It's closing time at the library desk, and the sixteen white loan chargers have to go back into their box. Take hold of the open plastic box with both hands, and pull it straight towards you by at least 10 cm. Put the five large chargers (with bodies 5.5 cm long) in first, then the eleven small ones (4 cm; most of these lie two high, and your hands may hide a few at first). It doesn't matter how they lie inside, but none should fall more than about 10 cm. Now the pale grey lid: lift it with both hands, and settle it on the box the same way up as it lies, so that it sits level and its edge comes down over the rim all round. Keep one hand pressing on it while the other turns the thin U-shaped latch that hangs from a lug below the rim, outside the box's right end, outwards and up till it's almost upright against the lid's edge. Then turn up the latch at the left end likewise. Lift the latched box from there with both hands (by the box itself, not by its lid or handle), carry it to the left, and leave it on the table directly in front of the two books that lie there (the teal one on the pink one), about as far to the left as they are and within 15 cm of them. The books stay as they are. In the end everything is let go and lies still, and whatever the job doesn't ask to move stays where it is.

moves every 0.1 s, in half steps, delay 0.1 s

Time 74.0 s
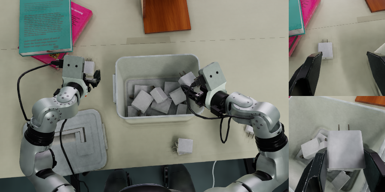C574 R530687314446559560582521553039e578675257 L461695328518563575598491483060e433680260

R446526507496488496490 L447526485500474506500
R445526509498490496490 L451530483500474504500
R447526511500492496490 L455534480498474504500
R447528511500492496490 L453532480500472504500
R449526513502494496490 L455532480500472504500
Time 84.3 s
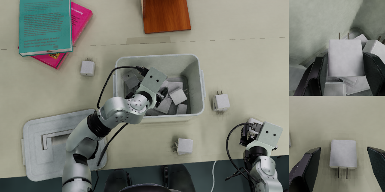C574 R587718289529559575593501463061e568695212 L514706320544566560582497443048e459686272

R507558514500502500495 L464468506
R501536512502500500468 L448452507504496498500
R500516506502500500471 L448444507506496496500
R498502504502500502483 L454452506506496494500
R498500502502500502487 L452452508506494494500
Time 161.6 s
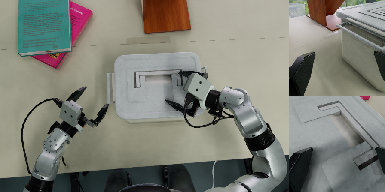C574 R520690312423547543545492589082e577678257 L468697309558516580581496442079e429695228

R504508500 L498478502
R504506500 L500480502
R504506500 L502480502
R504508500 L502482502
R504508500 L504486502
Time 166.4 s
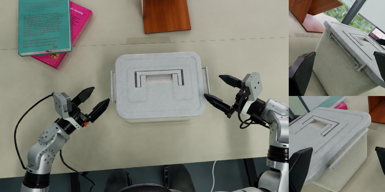C574 R547688313420522556560537571082e580682245 L472690308571503571559443443078e430696232

R500502500480504543500 L508510504483504477500
R498502500480504543500 L508510504483504477500
R498504500480506543500 L510508505481504477500
R498502502480506541500 L516510505485502483500
R496502502480506541500 L524512505489500487500
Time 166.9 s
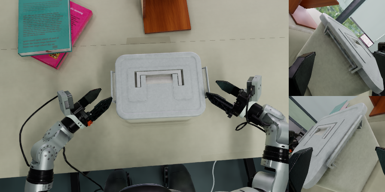C574 R548692312419511557550563559082e578687245 L475691308573498568547429447078e432698233

R496494502489504527500 L516512505494498496500
R486492499497502516500 L512508505
R480492499504500506500 L510504503
R474490499506498504500 L510504505
R478488499508498504500 L508506504e514512505
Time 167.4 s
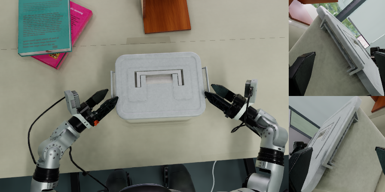C574 R546696312420504560541577549082e576691244 L480692309574497567542424451078e434700234

R478488499508498504500 L508506504e514512505
R480490499506498504500 L506506502
R478488499506498504500 L504504504
R482488499506498504500 L504504504
R486486499508498504500 L502504502
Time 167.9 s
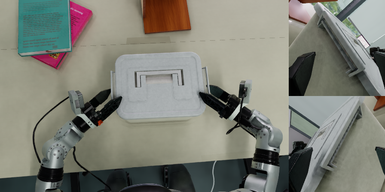C574 R542697312420504560541577549082e574692244 L482693309574497568542424451078e437702235

R492484500508498502500 L500504502
R492484500506498502500 L498504502
R494486498506498502500 L498504502
R494484498506498502500 L498504502
R496486500506498502500 L498502502
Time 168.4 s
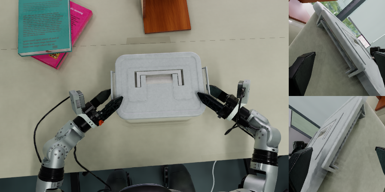C574 R541696312420503560540577550082e574693244 L482693309574497568543424451078e437702235

R498490500
R500494500
hold
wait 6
R526496503 L476492499
R552490505 L452482498502502502500
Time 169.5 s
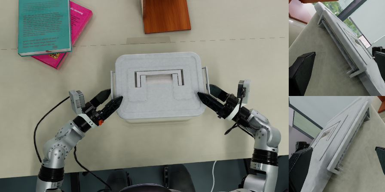C574 R541695312419501559539576552082e574693244 L482693309573498568543425451078e437702235

R552494505504504492500 L456476498507504514500
R532502502509506486500 L474478497513506527500
R520502501515506481500 L494476498518506533500
R520500499515506477500 L498478498522506537500
R518498499517506477500 L500478500522506539500
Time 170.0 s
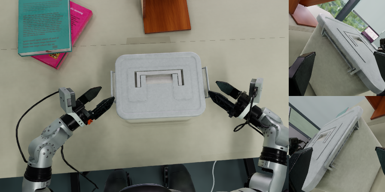C574 R549693313420502561544571555082e577689244 L476690309575505566552435445078e431697236

R518500499517506477500 L500480500522506541500
R518498501519508477500 L502480500520508539500
R520498501517508477500 L502482500520508539500
R520498501517508477500 L504484500520506539500
R520498501517508475500 L504486500520506541500
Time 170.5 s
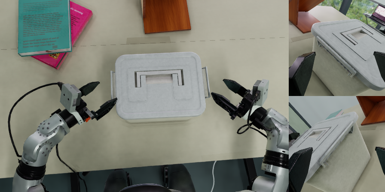C574 R552692313424507565558553562082e578688242 L477685308576518563565466432078e427690240

R520498499517508475500 L520488503516508537500
R520498499517508475500 L534492506510508535500
R520500501517508477500 L554502509504510532500
R518500503517506477500 L562514509500512530500
R516504503517506475500 L568520509499512528500
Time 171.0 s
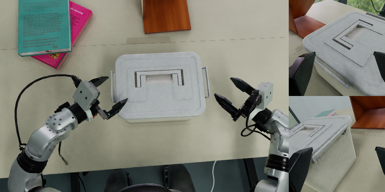C574 R556691313428510569567534565082e579687240 L486681308575530559563492423078e427684249

R512506501515506475500 L564526511496510530500
R508504500511506483500 L537520512497504522500
R506504500509506484500 L527518513497502518500
R504506502509504484500 L527516513497502516500
R504508500507504484500 L533512514499504516500
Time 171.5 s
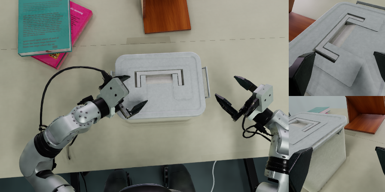C574 R557691313431513571572519566082e579687239 L498684309574542552557502418078e433681260

R504506500505504488500 L519510513499502514500
R502508500502504492500 L505516512500498508500
R502506502504504492500 L499518512
R502508500504504492500 L499516512
R502508500502504492500 L499514510
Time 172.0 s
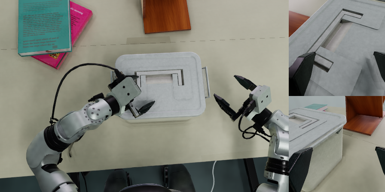C574 R557691314433515573574510567082e579687238 L503688309572549549553506416078e437680265

R502508500502504494500 L500512508
R502508500 L500508506
R500510500502504494500 L496508506
R496512500503504490500 L492512506
R498510500500502492500 L492512506
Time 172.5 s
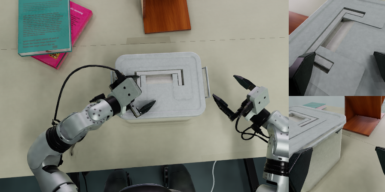C574 R556691314434515574575505566082e579688237 L504690310573546550554507416078e437682264

R500508500 L492510504
R504508500 L492510504
R506506500 L492510504
R506506500 L492510504
R506506500 L492510504
R506504500 L492510504
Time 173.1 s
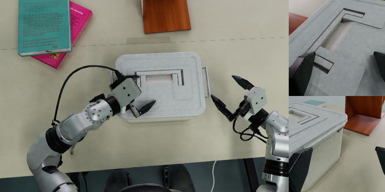C574 R555692314435516574575503566082e579688237 L504690310573546550553507416078e437682263

R504504500 L494510504
R504502500 L494508504
L496508502
L496508502
L496508502
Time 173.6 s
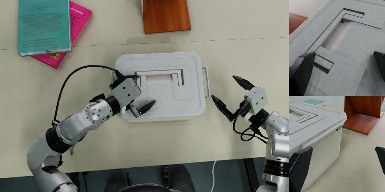C574 R556692314435517574576503565082e579688237 L504690310574546550553507416078e437682263

L496508502
R498500500 L494508502
R496500500 L494508502
R494500500 L494508502
R490500499 L494508502
R488500499 L494508502
R488500497 L492508502
R490500497 L492508502
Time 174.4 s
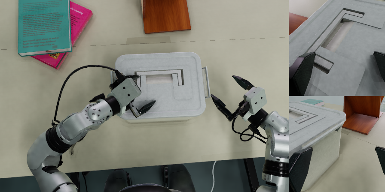C574 R555692314436517575576503565082e579688237 L504690310574546550553507416078e437682263

R494500498 L494508502
R494498500 L494508502
R494498500 L494508502
R494498500 L494508502
R494498500 L494508502
R496498500 L494508502
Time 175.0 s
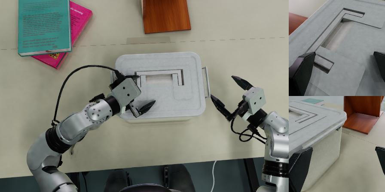C574 R555693314436518575576503564082e579688236 L504690310574546550553507416078e437682263

R496498500 L494508502
R496498500 L494508502
L494508502
L494508502
L494508502
L494508502
L494508502
L494508502
L494508502
R506498500 L494508502
R510498501 L494508502
R512496499491498514500 L498496500
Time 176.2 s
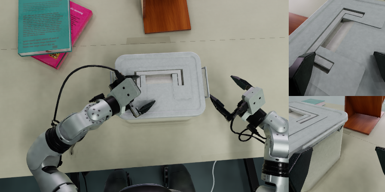C574 R554693314435517574576503565082e579688237 L504690310574546550553507416078e437682263

R514492499483498527500 L500486498
R516492499478498531500 L478468495498496498500
R518496499481500527500 L456450494499494488500
R516500501485502515500 L464450494501496486500
R512500501485502515500 L464458492503494476500
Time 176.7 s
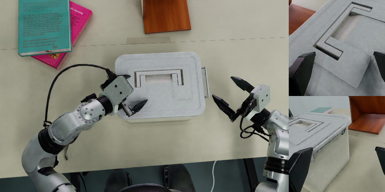C574 R555691313429512570571522567082e579688239 L497688310570549552558505419078e434680261

R510500501485500517500 L452470490504492468500
R506504502481500521500 L436468493506486462500
R500506502479500521500 L438456493512488461500
R494510502477498521500 L444458495510488460500
R494510502479498521500 L448466497508488460500
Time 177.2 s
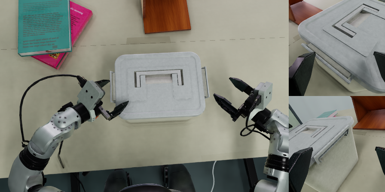C574 R554690313426509567564539566082e579687240 L483688308572538558566489425078e427684248

R494512504477498521500 L468470504502488456500
R492514502477498521500 L482478507496490454500
R492512502477496521500 L494484506490492453500
R492514502477498521500 L496492504488492453500
R492512502479498521500 L496494506486492455500
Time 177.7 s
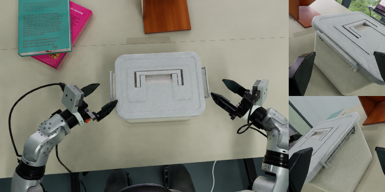C574 R551691313422506563554557562082e578688242 L477688308575521562565463433078e427690239

R492512502479498521500 L494494506486490455500
R492512502479498521500 L494496508486490455500
R490512501477496521500 L494498506486490453500
R482514501481498517500 L496498508486490453500
R476514501485500511500 L498496506486490455500
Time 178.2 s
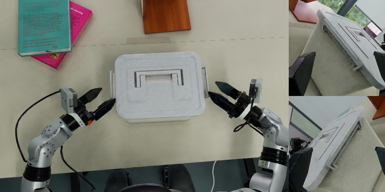C574 R548692312420501560542572555082e576689244 L476692308576508565553435445078e431696236

R482512499490500503500 L500490506494492470500
R486510497 L508490504499494482500
R490512499 L514490505502496492500
R488510499 L520492503504498494500
R490512499 L520492503504498496500e520516505
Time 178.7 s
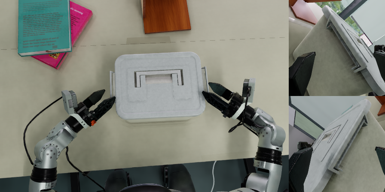C574 R543693312419500559538576553082e575691244 L477694309574501568544424452078e434700234

R492512500 L518492505506498496500e520516505
R492512500 L516490503506498498500
R492510500 L514488505506498498500
R494510500 L516486503506500496500
R498510500 L510484503506500496500
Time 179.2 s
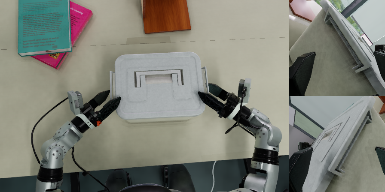C574 R541694312419500559538576553082e574692244 L481695309573501568544423453078e437703235

R502510500 L506482502506500496500
R504508500 L504482502506500496500
R504508500 L504482502506500496500
R502506500 L504482502506498496500
R502504500 L504482502506498496500
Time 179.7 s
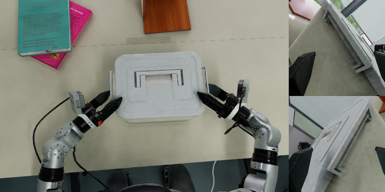C574 R541694312419501559539576552082e574693244 L481695309574501568544423453078e437703235

L504484502506500498500
L502490500
L502494500
hold
hold
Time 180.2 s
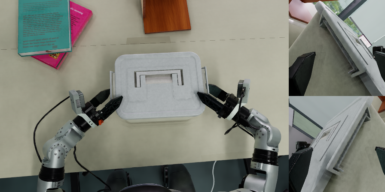C574 R541695312419502559539576551082e574693244 L482693309573499568544424451078e438703236

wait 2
R484500499 L516500501
R468500498 L532500502
R456498496 L540502504
R454496496 L540504504
R456498496 L540504504
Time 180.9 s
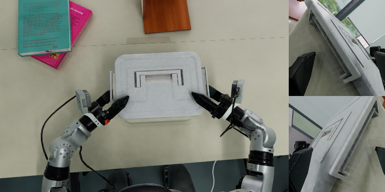C574 R537695312420502560540576551082e572695243 L487693310573497568543424451078e440704237

R450496495 L548504498
R454494490502492506500 L545504490500508500500
R461492484502488508500 L541504484500514500500
R461476480500484508500 L541490478500518500500
R461462480500484508500 L539474476500518498500
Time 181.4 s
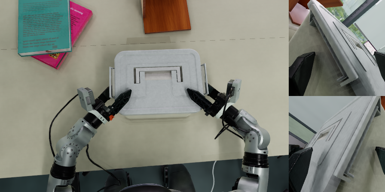C574 R535696315425504566547574548082e571696242 L487693314566499575549426455079e442706238

R457442478501482510500 L533454474502518496500
R453422478505480510500 L527436471506520494500
R455426478509480512500 L527438473510520491500
R459434478515480517500 L533446476513520487500
R463450480515480517500 L537460476513520489500
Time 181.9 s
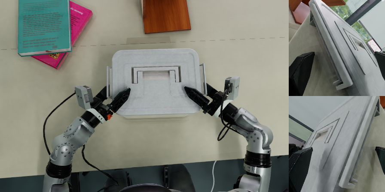C574 R533692314426511566549576543082e571696243 L486690313566504575552426458081e440704240

R463456480513480515500 L539466476510520491500
R463456480513480515500 L539466476512520491500
R465458478513480515500 L539466476513520489500
R465458478513482515500 L539466476513520489500
R465458478513480515500 L539466476513520489500
R447436479513480515500 L521444473515520489500
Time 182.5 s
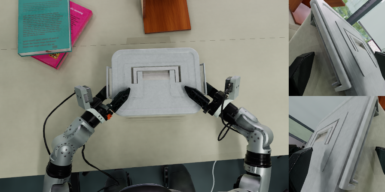C574 R533692315426511566549576543082e571696244 L486689313566504575552426459081e440704240

R429416478513478515500 L503424472517520489500
R403406475513474517500 L480416467517518489500
R391412472513472517500 L466422466519516487500
R405434469511474515500 L480438467517516489500
R402446467511472515500e452518534 L476450465515516487500
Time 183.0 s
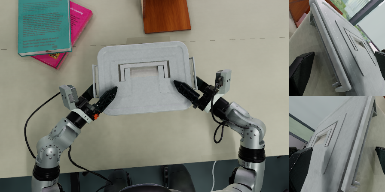C574 R524683316425510565548576545082e568696249 L477682312564502577553427457081e435700239

R394450465511472515500e442520537 L468456464515514487500e491496482
R398448465513472513500 L470462466513514489500e495498486
R394456459514470509500 L470462466514514491500
R388460460513468511500 L462466464512514491500
R394460459513470513500 L468468466512514491500
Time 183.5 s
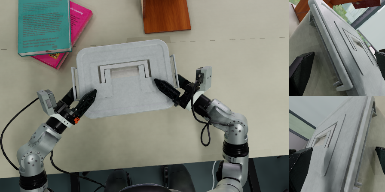C574 R510681316422509562546576546082e560699254 L464679309561499579554428457081e432698233

R392460458513470511500 L466468466512514491500
R386458456513470513500 L462468464514512491500
R392458454513468513500 L466472466512512493500e498498492
R392460454511468513500 L464474468512510493500e500500496
R386462454511468513500e433500523 L460478466512512495500
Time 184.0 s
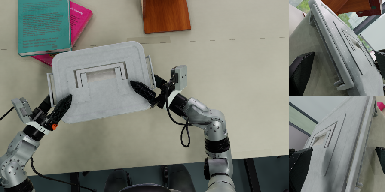C574 R497682315419509558544576549082e552701257 L450678306557497582555427459081e429695228

R392460452511468515500e435500519 L466478468512510495500
R392462450511468513500 L464480468510510495500
R386462448513466513500 L458482466510510495500
R392458448511468515500 L461480472510508495500
R389458444513466517500 L459482472510508495500e490486497
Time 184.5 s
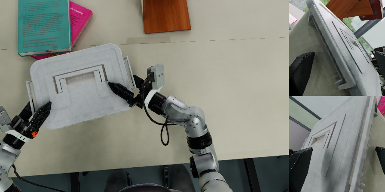C574 R481684315416511553542576550082e542701260 L435680301554497584556427461081e427692225

R385458444513466517500 L455482470510506495500
R391456442513466517500 L459484472510506495500
R391460440511466517500 L459486472510506495500
R387460438511466517500 L453488472510506495500
R395460439511468517500 L459488476510504497500
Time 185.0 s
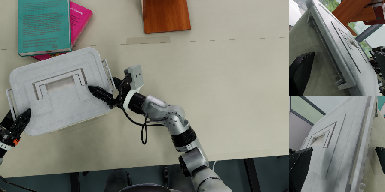C574 R466687314413511547538576553082e534699262 L422682296550496586558427464081e425689224

R397468439513468517500 L461498476508504494500
R397470439513468517500 L463504474508504494500
R409464439513470517500 L473498481508504496500
R421468438511470517500 L485504483506506496500
R431468440511472519500 L493506488506506496500
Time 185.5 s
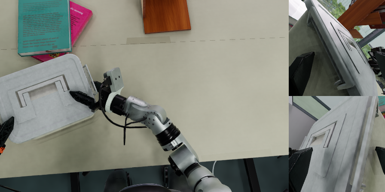C574 R455693312410512542535576555082e528697263 L411686293546497589559426468081e424685224

R431470440511472517500 L493504490508506498500
R439476439511472515500 L498500494510508499500
R445478439509474512500 L504498496508508498500
R447484437507474510500 L508504496504508498500
R447488437506474508500 L508508496502506498500
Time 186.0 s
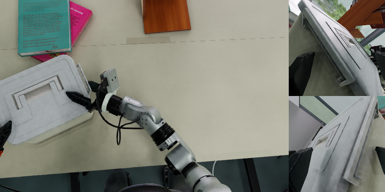C574 R451695313409505540530576558082e526695264 L408691291545496589559426467080e423685225

R449488435506474504500 L508506496500506496500
R449494435504474502500 L508510498498506496500
R451498433502474502500 L510516499496506494500
R451504433500474502500 L510522499496506494500
R451504433500474500500 L510522497494506496500
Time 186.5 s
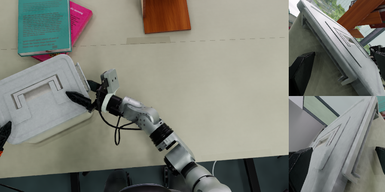C574 R451695313409500541527575560082e525695264 L408691291545494589560428464079e423685226

R451504433500474498500 L510520497494504494500
R449502433498474498500 L512518497492504494500
R451502433498474496500 L512516497492504494500
R451502433498474496500 L512516497492506494500
R451502433498472496500 L512514497492506494500
